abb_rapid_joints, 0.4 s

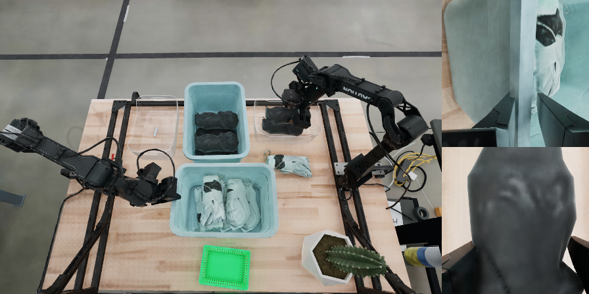R joints -57 94 69 -54 -18 -54, 249 -243 116, -1 38 -92, 100 -3 -2, 62. L joints -24 65 47 -30 -16 -108, -88 159 174, 0 -70 -72, 0 -72 70, 15. Camera -260 7 934, 41 1 -91, 0 -100 -1
T_ROB_R: MoveAbsJ [-56.7,93.6,68.7,-53.6,-18.0,-53.8], vmax, fine, tool0;
T_ROB_R: g_MoveTo 62.4;
T_ROB_L: MoveAbsJ [-23.6,65.2,46.6,-30.3,-16.4,-108.4], vmax, fine, tool0;
T_ROB_L: g_MoveTo 15.5;

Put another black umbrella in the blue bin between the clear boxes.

T_ROB_R: MoveAbsJ [-48.5,95.1,85.8,-62.8,-16.4,-46.3], vmax, fine, tool0;
T_ROB_R: g_MoveTo 21.9;
T_ROB_L: g_MoveTo 0.0;
